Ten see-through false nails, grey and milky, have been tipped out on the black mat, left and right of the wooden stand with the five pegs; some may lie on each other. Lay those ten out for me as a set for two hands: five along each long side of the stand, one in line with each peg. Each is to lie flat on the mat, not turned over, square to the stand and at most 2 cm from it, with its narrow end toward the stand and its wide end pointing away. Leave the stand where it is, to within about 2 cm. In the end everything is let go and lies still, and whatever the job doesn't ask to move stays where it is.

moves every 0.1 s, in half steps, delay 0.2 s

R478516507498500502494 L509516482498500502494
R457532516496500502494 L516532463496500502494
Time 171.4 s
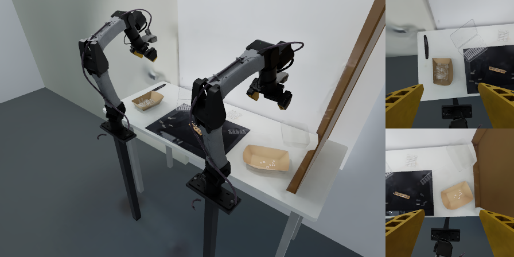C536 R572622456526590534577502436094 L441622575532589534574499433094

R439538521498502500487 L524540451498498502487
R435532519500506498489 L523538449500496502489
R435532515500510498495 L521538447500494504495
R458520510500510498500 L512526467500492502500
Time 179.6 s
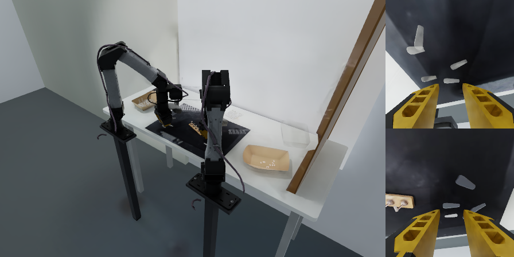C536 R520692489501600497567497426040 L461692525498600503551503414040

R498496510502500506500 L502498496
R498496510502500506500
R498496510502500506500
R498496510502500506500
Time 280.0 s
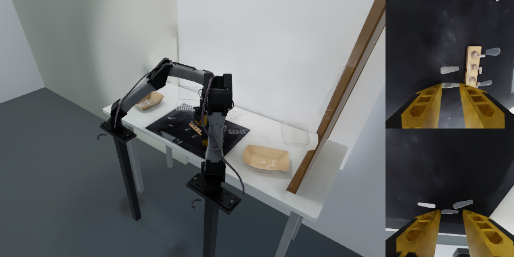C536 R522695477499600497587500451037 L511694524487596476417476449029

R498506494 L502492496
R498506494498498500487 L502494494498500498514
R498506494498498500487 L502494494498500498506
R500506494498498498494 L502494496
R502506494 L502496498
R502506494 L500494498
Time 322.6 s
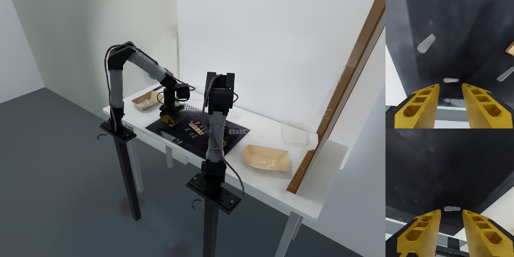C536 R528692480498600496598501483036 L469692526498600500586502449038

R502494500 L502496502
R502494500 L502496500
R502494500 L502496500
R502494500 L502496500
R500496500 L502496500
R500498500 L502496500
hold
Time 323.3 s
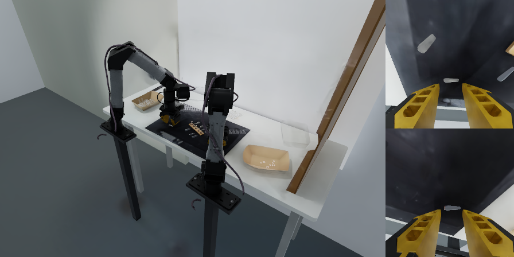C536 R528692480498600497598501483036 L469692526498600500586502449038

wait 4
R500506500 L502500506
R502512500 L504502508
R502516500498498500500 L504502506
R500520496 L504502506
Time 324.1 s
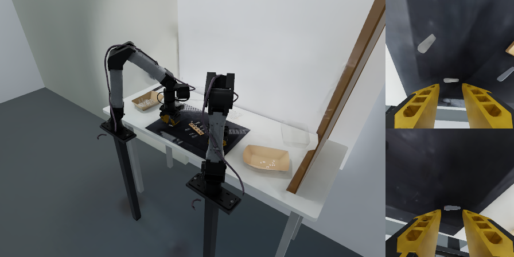C536 R528692480499600498598501482036 L469692526498600500586502449038

R500522492 L504506506
R499524488492498502500 L504508506
R500520490492498502500 L504514506
R500516494494498502500 L500520504
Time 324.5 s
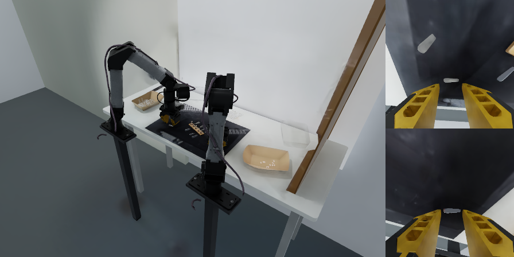C536 R528693480499600499598501482036 L469692526498600500586502449038

R500516494494498502500 L496520504
R500516492494498502500 L488524503500500506500
R500516492492498502500 L484526503498500508500
R500516494494498502500 L484524501498500508500
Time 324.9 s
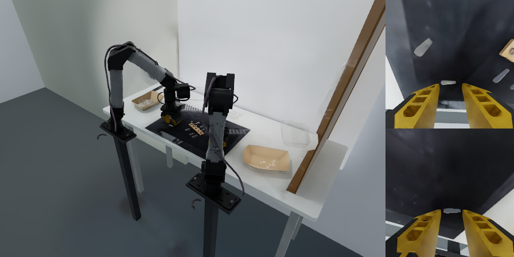C536 R528694480499600499598501482036 L471693526501600500586500449038

R500516494494498502500 L486524501498500508500
R500516494494498502500 L488522501498500506500
R500514494494498502500 L488522501498500506500
R500514494494498502500 L488522503498500506500
R500512494494498502500 L488522503498500506500
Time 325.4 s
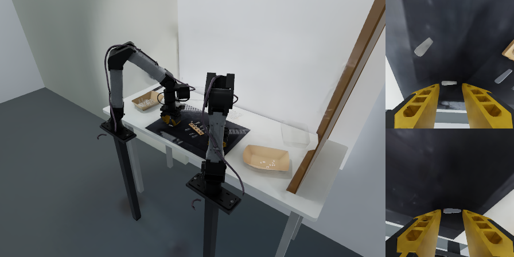C536 R528694480499600499598501482036 L471693526500600500586500449038

R500512494494498502500 L488520501498500506500
R500512496 L488520501498500508500
R498510496 L488520501498500508500
R498510496 L488520501498500506500
R500508496 L488520503498500506500
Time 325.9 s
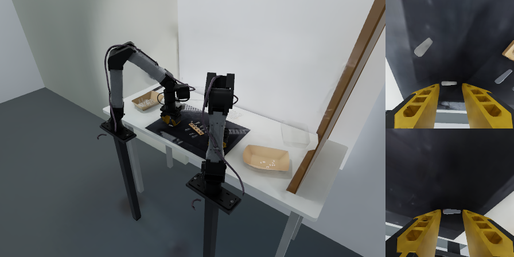C536 R528694479499600498598501482036 L471693526500600500586500449038

R500508496 L488518503498500506500
R498508496 L488518501498502506500
R498508496 L488520501498500506500
R498508496 L488518503498500506500
R498508496 L488518501498500506500
R498508496 L488520501498500506500
R498508498 L488518503498500506500
R500506498 L488518503498500506500
R500506498 L488520501498500506500
R498506498 L488518501498500506500
R498506498 L488518501498500506500
R500506498 L488518503498500506500
R500506498 L488518503498500506500
R500506498 L488518501498500506500
R498506498 L486522501498502508500
R498506498 L482524501498502510500
R500506498 L482526501498500510500
R498506498 L482526501498500510500
R500506498 L482524501498500508500
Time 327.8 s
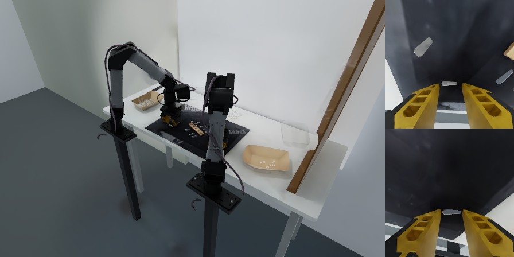C536 R528695479499600497599501483036 L470694526500600500586500449038

R500506498 L484522501498500508500
R498506498 L486522501498502508500
R498506498 L488520501498500506500
R498506498 L488520501498500506500
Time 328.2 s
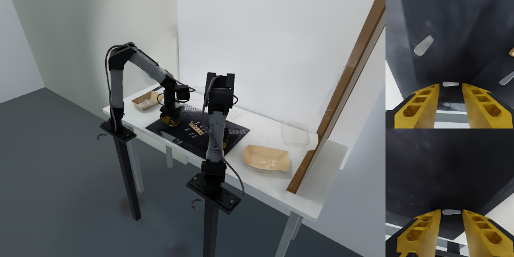C536 R528695479499600497599501483036 L470694526499600500586501449038

R500506498 L488520501498500506500
R500506498 L488520501498502506500
R498506498 L488520501498500506500
R500506498 L488516501498500506500
R498506498 L492512502
R500506498 L492512502
R500506498 L492512502
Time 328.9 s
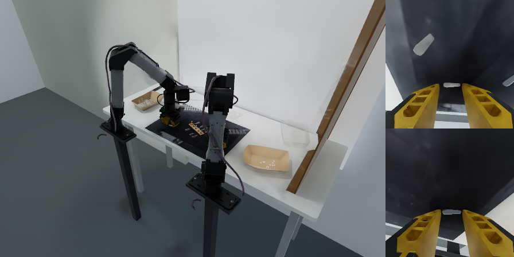C536 R528695479499600497599501483036 L469695526498600500586502449038

R498506498 L492512500
R498506498 L492512500
R500506498 L492512500
R500506498 L492512500
R498506498 L492512500
R498506498 L492512500
R500506498 L492512500
R500506498 L490514500498502506500
R498506498 L486516501498502506500
R498506498 L486518501498502508500
R500506498 L484520499498500508500
R498506498 L484520499498500508500
R498506498 L484520499498500508500
R500506498 L484520499498500508500
R500506498 L484520499498500508500
R500506498 L484520499498500508500
R498506498 L484520499498500508500
R500506498 L484520499498500508500
R498506498 L484520499498500508500
R498506498 L484520499498500508485
R500506498 L484520499498500508485
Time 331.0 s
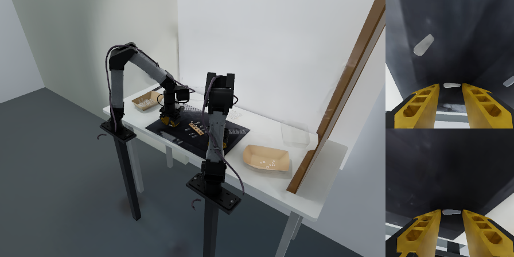C536 R528695479499600497599501483036 L469695526498600500586502448038

R500506498 L482518501498500510492
R500506498 L480518501500500510500
R498506498 L480518501500500510500
R498506498 L480518501500500510500
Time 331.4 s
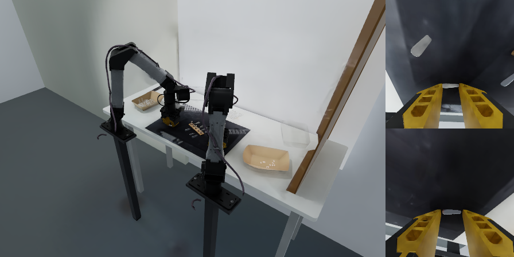C536 R528695479499600497599501483036 L470695526499600499586501448027

R500506498 L496486502502500500507
R500506498 L512452505504500492500
R498506498 L514434505502516490500
R498506498 L522416505499532488500
R500506498 L538404506497544486500
R500506498 L544400504497552488500
R498506498 L548418500495554488500
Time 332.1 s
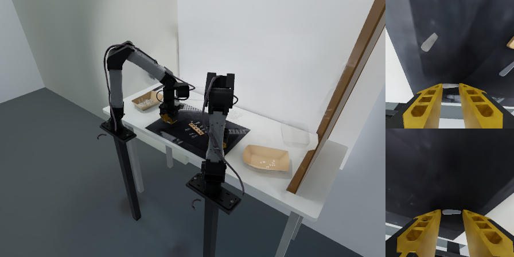C536 R528695479499600497599501483036 L468689526495600499581503442027

R498506498 L550440498493556488500
R500506498 L546466496492558492500
R498506498 L544484494490558497500
R500506498 L546492492488558497500
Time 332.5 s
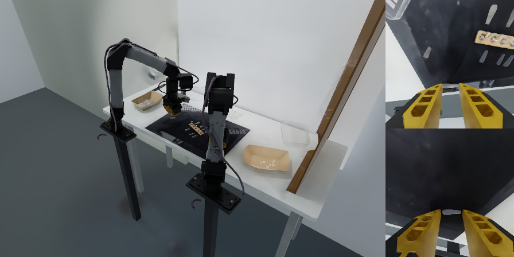C536 R528695479499600497599501483036 L473679527497600499565502424027

R500506498 L548492492488558495500
R498506498 L550490492486558495500
R498506498 L552488491486558495500
R498506498 L554488491484558493500
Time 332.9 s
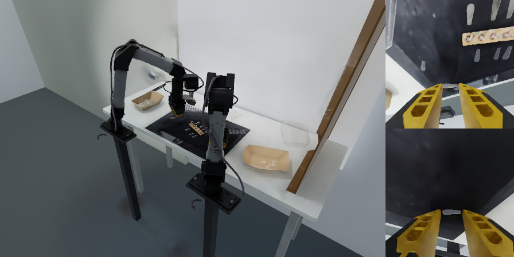C536 R528695479499600497599501483036 L478680528493600497542500409027

R500506498 L554490489484556493500
R500506498 L554490489484556493500
R498506498 L556490489484556493500
R498506498 L558488489484558491500
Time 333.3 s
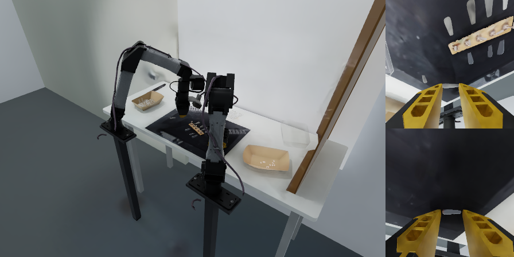C536 R528695479499600497599501483036 L485682528490599494516496401027

R500506498 L558486489484558491500
R500506498 L558484489481558489500
R498506498 L557484487481556489500
R498506498 L555484487481556489500
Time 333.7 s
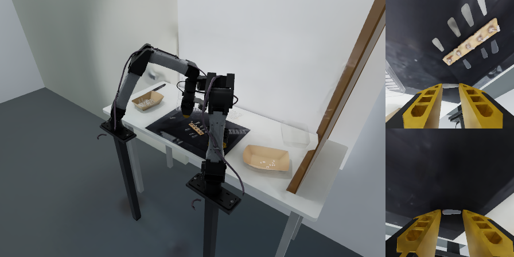C536 R528695479499600497599501483036 L492682529488599492489490401027

R500506498 L555484487481556489500
R500506498 L553484485479556487500
R500506498 L551486485479556487500
R498506498 L547490486479556487500
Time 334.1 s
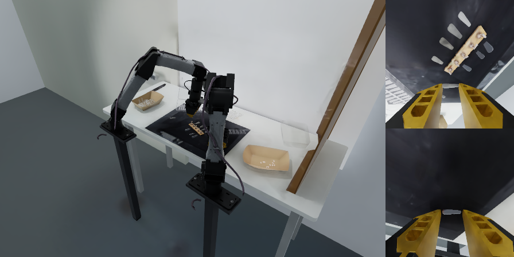C536 R528695479499600497599501483036 L499682529486598489464485408027

R498506498 L545494486479556487500
R500506498 L539506486479556487500
R500506498 L537514486479554487500
R498506498 L527508485481542489500
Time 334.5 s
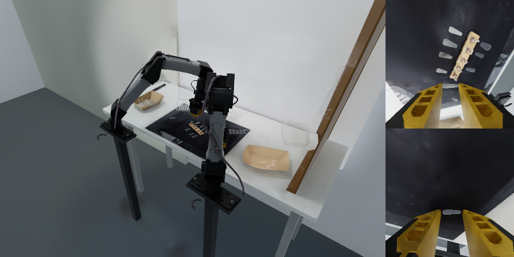C536 R528695479499600497599501483036 L505683529484598487440480422027

R498506498 L519506485484534491500
R500506498 L513504485484528491500
R500506498 L513504485485524489500
R498506498 L513508485486522491500
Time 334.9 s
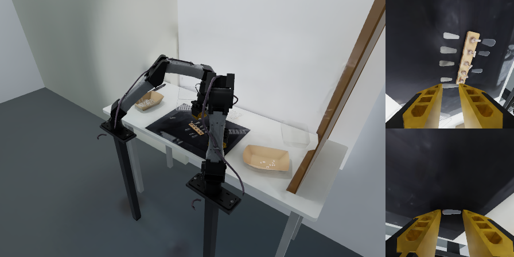C536 R528695479499600497599501483036 L507687529483597485426477437027

R500506498 L509512488486518493500
R500506498 L507510488486516495500
R498506498 L505512488488510495500
R500506498 L505514486490506497500
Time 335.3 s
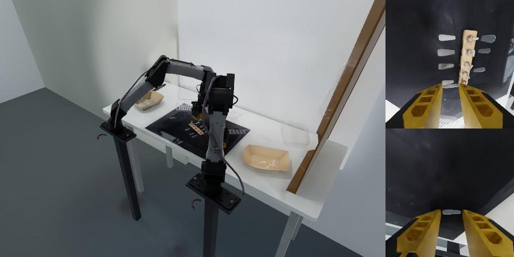C536 R528695479499600497599501483036 L508689529483597484419477446027

R498506498 L505508486490502497500
R498506498 L507502486490502497500
R498506498 L507500486490500497500
R500506498 L507500486490500497500
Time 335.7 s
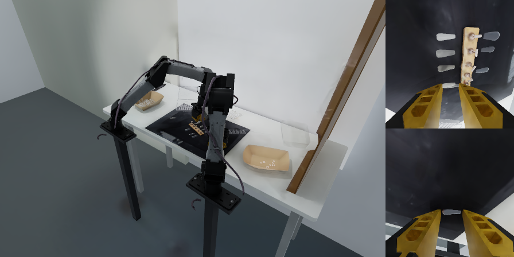C536 R528695479499600497599501483036 L507691529483597484417477449027

R500506498 L507498486490500497500
R498506498 L507498486490500497500
R498506498 L507498486490500497500
R500506498 L507498486490500497500
R498506498 L507498486490500497500
R500506498 L507498490492500496500
R500506498 L506498494496500496500
R500506498 L506498498
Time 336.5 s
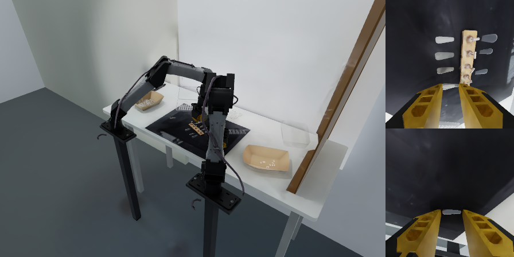C536 R528695479499600497599501483036 L507691528483597481417475449027

R500506498 L504498498
R500506498
R500506498
R500506498
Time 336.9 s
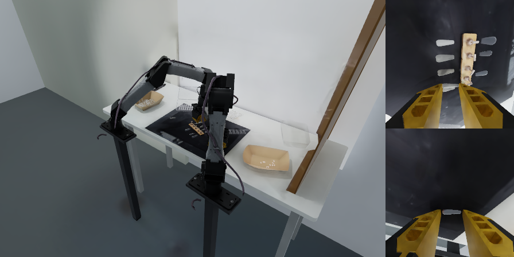C536 R528695479499600497599501483036 L508692527484597480417476450027

R498506498
R498506498
R500506498
R500506498
R500506498
R498506498
R498506498
R500506498
R498506498
R500506498 L500498504
R500506498 L500500508
R500506498 L500506506
R498506498 L500510506
R498506498 L498510506
R500506498 L498506506
R500506498 L498504506
R500506498 L498504506
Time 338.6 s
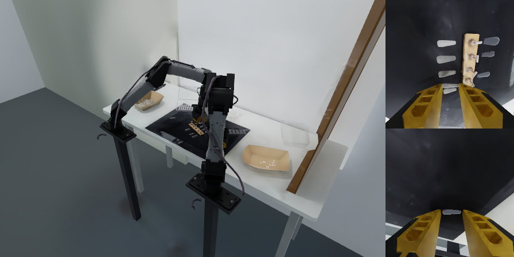C536 R528695479499600497599501483036 L508693527484597480417476450027

R498506498 L498504506
R500506498 L498504506
R498506498 L498502506
R498506498 L498502506
R500506498 L498502506
R500506498 L498502506
R498506498 L498502506
R498506498 L498502504
R500506498
R500506498
R498506498
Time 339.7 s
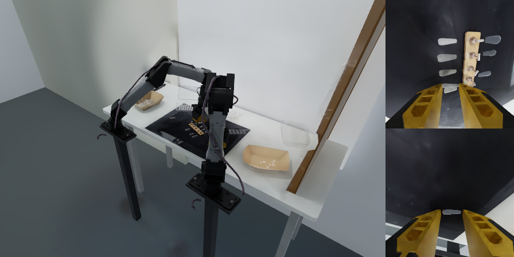C536 R528695479499600497599501483036 L508693528485597480417476450027

R498506498 L500502500500498500514
R500506498 L500502500500498500506
R500506498
R498506498
R498506498
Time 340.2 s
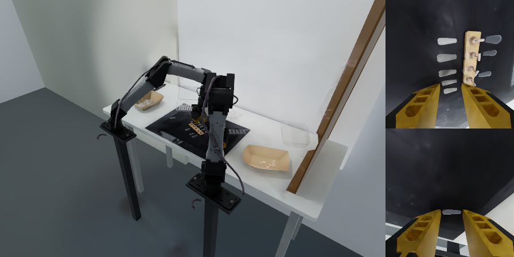C536 R528695479499600497599501483036 L508693528484597480417476450035

R498506498
R500506498
R500506498 L508474502500498496500
R498506498 L516450503502500492500
R498506498 L520432503502500490500
R500506498 L518422503502500490500
R500506498 L489428513503508490509
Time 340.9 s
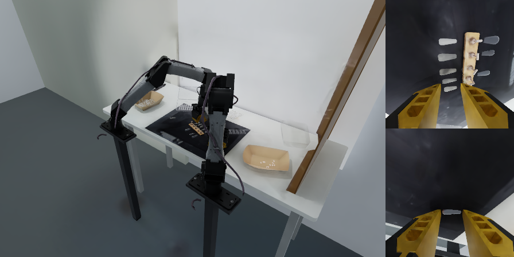C536 R528695479499600497599501483036 L509691528485597480417477449033

R500506498 L461434522507514488509
R500506498 L459444520507516490505
R498506498 L453450528509520486500
R498506498 L442468533511522487500
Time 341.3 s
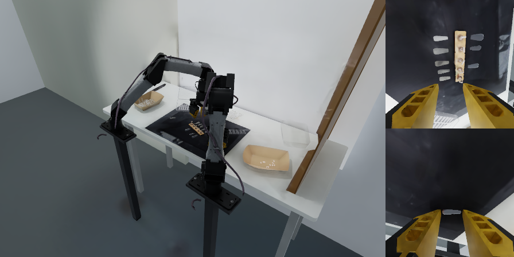C536 R528695479499600497599501483036 L505684529485597479416477451041

R498506498 L432476535512522491500
R500506498 L430480540514524491500
R500506498 L430484540513526489500
R500506498 L426486538514526491500
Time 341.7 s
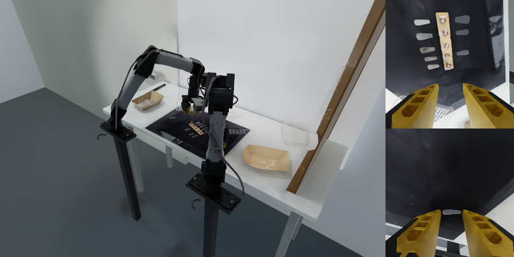C536 R528695479499600497599501483036 L495682533488598482412481456041

R500506498 L424488542516526491500
R498506498 L424490544515528489500
R498506498 L436490539515526489500
R500506498 L446500535516526491500
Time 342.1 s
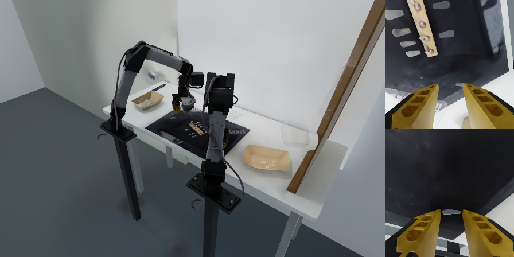C536 R528695479499600497599501483036 L483683538491599486408486464041

R500506498 L455508530516526491500
R498506498 L457514526514524495500
R498506498 L467506524512520495500
R498506498 L483506517514520495500
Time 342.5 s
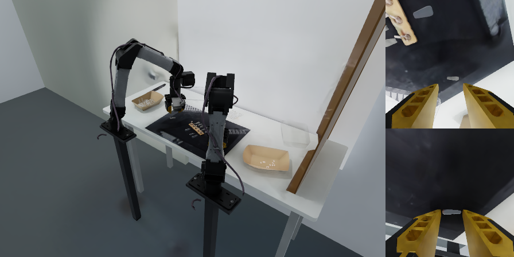C536 R528695479499600497599501483036 L474685542494599491404492473041

R500506498 L495506514514518493500
R500506498 L497508510512516495500
R500506498 L496506508512516497500
R498506498 L498502508512514497500
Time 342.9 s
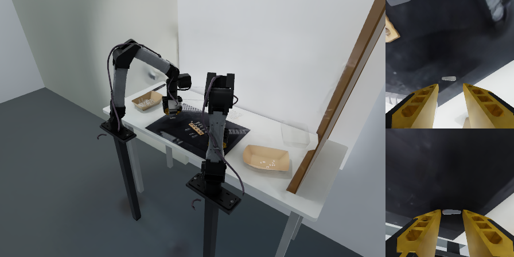C536 R528695479499600497599501483036 L471689544496600494402495479041

R498506498 L500500508512514497500
R500506498 L500500506510510498500
R500506498 L500502506508508498500
R500506498 L500498506508506498500
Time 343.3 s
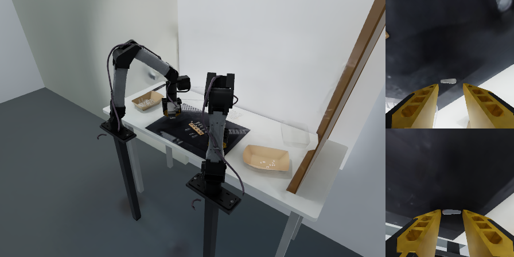C536 R528695479499600497599501483036 L471692544497600496402496483041

R498506498 L500494506508506500500
R498506498 L500492504508506500500
R500506498 L500492506508506500500
R500506498 L500490506508506500500
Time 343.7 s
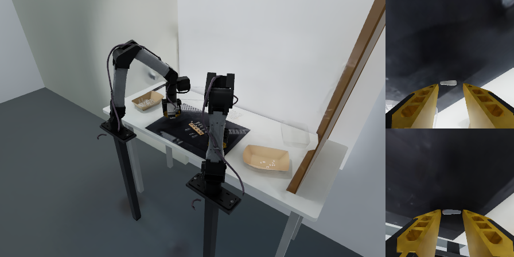C536 R528695479499600497599501483036 L470693544498600496401497484041

R498506498 L502490506506506500500
R500506498 L502490506506506500500
R500506498 L502490506506506500500
R498506498 L502490504508504500500
R500506498 L502490504506504500500
R498506498 L502490506506504500500
R498506498 L502490504506504498500
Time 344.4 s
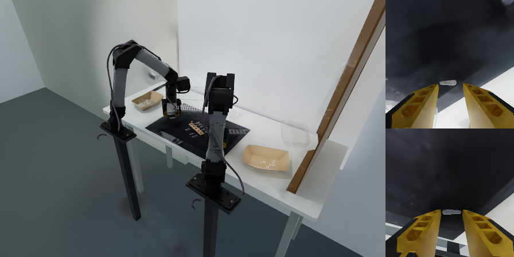C536 R528695479499600497599501483036 L470693545497600497401497485041

R500506498 L502490504506504498500
R500506498 L502490504506502500500
R498506498 L502490504506502500500
R500506498 L502490504506502498500
R500506498 L502490504506502498500
R500506498 L502490504
R498506498 L502490504
R498506498 L502490504
R500506498 L502490504
R500506498 L502492502
R498506498 L502494500
R500506498
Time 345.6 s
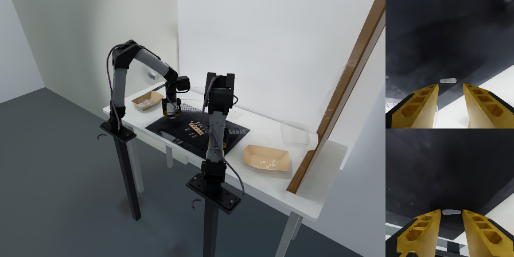C536 R528695479499600497599501483036 L470692545498600499401498485041

R498506498
R500506498
R500506498
R498506498 L506502498
R498506498 L510506498500496500500
R500506498 L510508500
R500506498 L508512502
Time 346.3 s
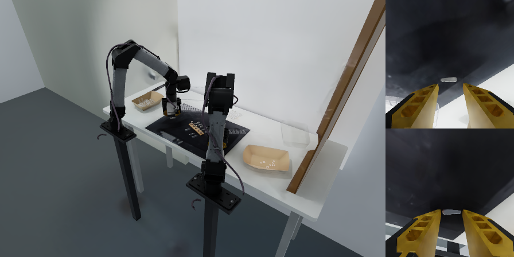C536 R528695479499600497599501483036 L471692545498600500401498486041

R500506498 L504518502
R500506498 L500524500
R498506498 L496524498496496506500
R498506498 L490526497496498508500
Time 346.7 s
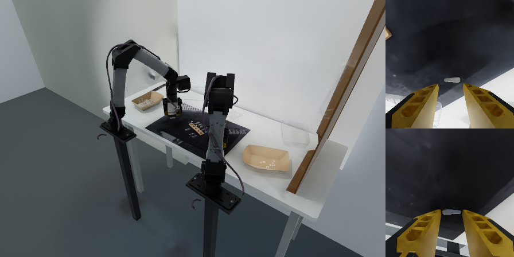C536 R528695479499600497599501483036 L472692545501600501401501486041

R500506498 L490526495495498510500
R500506498 L490524497496498508500
R500506498 L492522496496496508500
R498506498 L492518496496496506500
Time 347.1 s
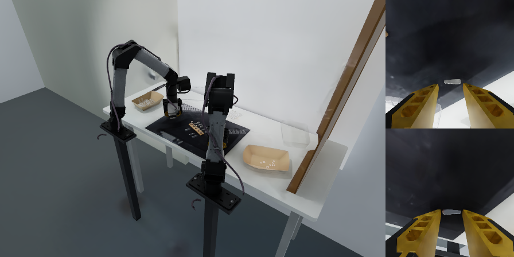C536 R528695479499600497599501483036 L472693545500600501401500485041

R500506498 L494518498496498506500
R500506498 L494518498496498506500
R498506498 L494518498496498506500
R498506498 L494516498496496506500
R500506498 L494518498496496506500
R500506498 L494518498496496506500
R498506498 L494516498496498506500
R498506498 L494518498496498506500
R500506498 L494518498496498506500
R500506498 L494518498496496506500
R500506498 L494518498496496506500
R498506498 L494518498496496506500
R500506498 L494516498496498506500
R500506498 L494518498496498506500
R498506498 L496512498
R498506498 L496510498
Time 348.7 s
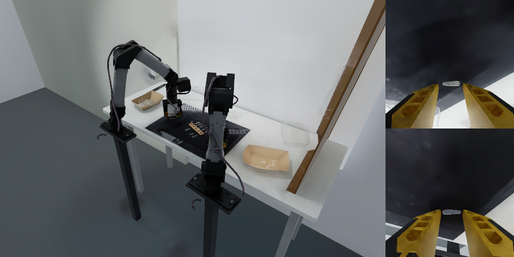C536 R528695479499600497599501483036 L472694545499600500401499485041

R500506498 L498510498
R500506498 L496510498
R500506498 L496510498
R498506498 L498510498
R498506498 L496510498
R500506498 L496510498
R500506498 L494512498498498504500
R500506498 L492516496496498506500
R498506498 L490516497496498506500
R498506498 L492516496496498506500
R500506498 L492514496496498506500
R500506498 L494512496
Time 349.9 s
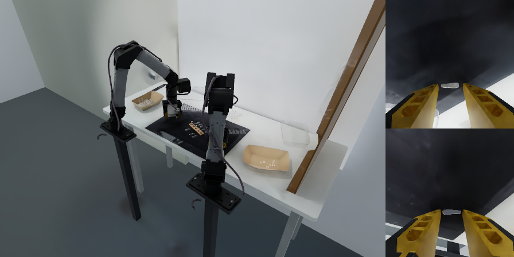C536 R528695479499600497599501483036 L471695545498600500401497485041

R500506498 L494512498
R500506498 L494512498
R500506498 L494512498
R498506498 L494512498
R498506498 L494512498
R500506498 L494512496
R500506498 L496510496498498504484
R498506498 L496510496498498504484
R498506498 L494510496498498504492
R500506498 L494510496
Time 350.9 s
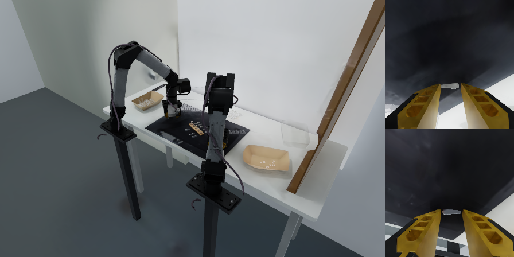C536 R528695479499600497599501483036 L471695545497600500401497485031

R500506498 L492510496
R500506498 L492510496
R500506498 L504482504500498498500
R498506498 L516452509503498490500
R500506498 L520434509503500488500
R500506498 L525416511505500486500
R498506498 L537416486507490484500
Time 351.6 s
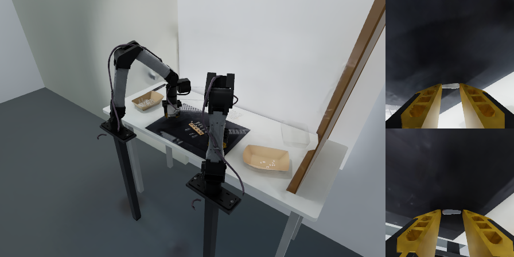C536 R528695479499600497599501483036 L471694545496600499401496485029

R498506498 L548424464507482482500
R500506498 L548436454507478484500
R500506498 L551454447507472484500
R500506498 L553470445507470484500
